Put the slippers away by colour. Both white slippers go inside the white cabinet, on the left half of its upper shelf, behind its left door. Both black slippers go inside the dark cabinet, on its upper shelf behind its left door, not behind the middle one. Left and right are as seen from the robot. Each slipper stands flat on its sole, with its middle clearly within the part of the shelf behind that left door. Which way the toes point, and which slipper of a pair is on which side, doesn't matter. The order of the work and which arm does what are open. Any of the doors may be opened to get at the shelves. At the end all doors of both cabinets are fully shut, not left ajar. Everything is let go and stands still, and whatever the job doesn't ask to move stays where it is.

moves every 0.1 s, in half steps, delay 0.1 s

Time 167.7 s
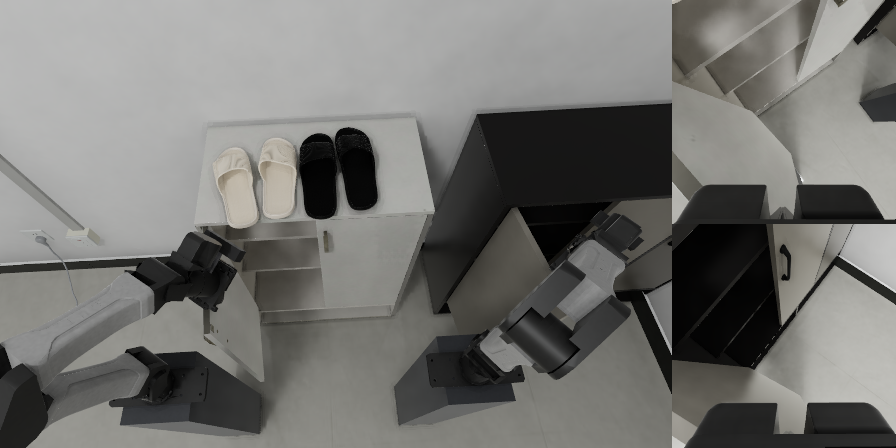C560 R623716336538586534567499426000 L427719323521592534586500449000

R402520470485478517500 L400512464484450507500
R422510471485484517500 L408512466484450507500
R454482471489494515500 L416512469484452505500
R474458472493500512500 L424512469482454505500
R483454477493502510500 L442512470484466503500
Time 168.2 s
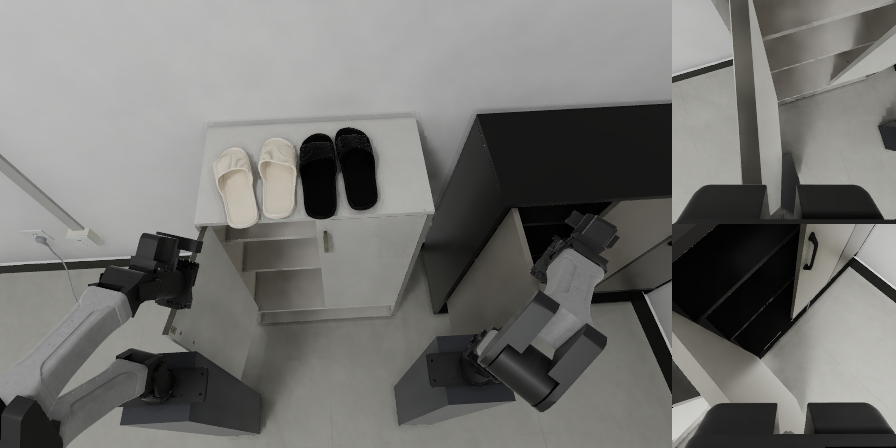C560 R613715335535586536574499432000 L412719323510592539597500477000

R489438491500502506532 L446510474484466501500
R486434495502504506532 L443508480486462501500
R463446514507506510526 L455488483490470499500
R444458533511506513500 L473470482492482501500
R431476540513504515500 L491454483496492500500
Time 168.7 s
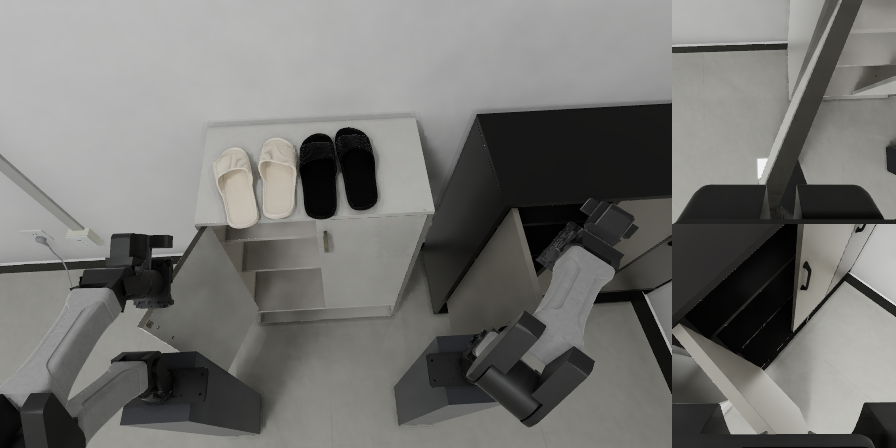C560 R613701336539583541572501430034 L400720322499593538600500502000

R427488541513506519500 L502424496506502500500
R433492542513510517500 L508404504512506503500
R435494546515510517500 L514396503512512503500
R454498533511510513500 L512422497506510502500
R456498537513512513500 L517442509506518506532
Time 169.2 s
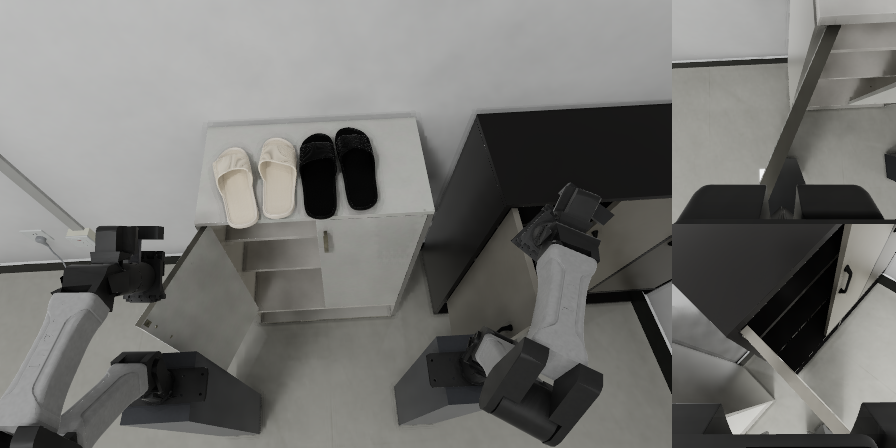C560 R599697346532579552573515433032 L400708322499590543600501501000

R453500545517512511500 L525456524507526512532
R438502554519508513500 L533458546513534519526
R434504554521508515500 L534460564519536523505
R434504554521510517500 L533462578524534526500
R434502554523510519500 L534462592530534528500
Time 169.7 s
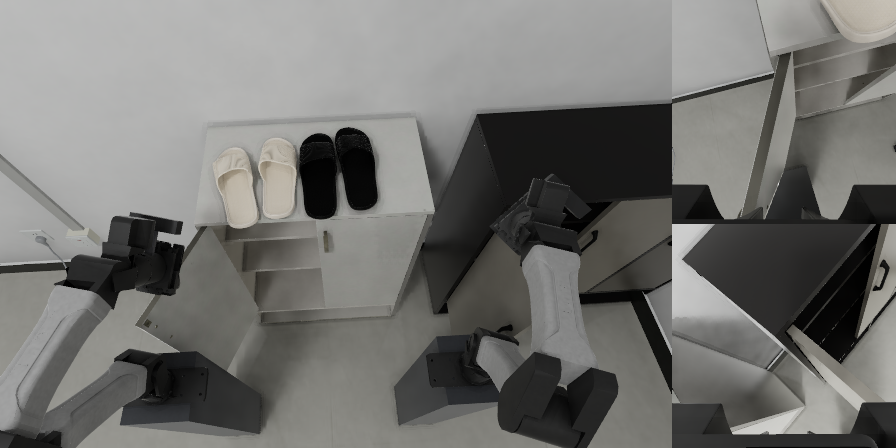C560 R586695356526574562570530435032 L407701327501587549598510480033

R432500554523510521500 L538458599536534528500
R433500552523510521500 L542456603538534528500
R431500552523510523500 L546454603538532528500
R429502550523510523500 L550452603538530528500
R429504548520510525500 L552450599540530531500
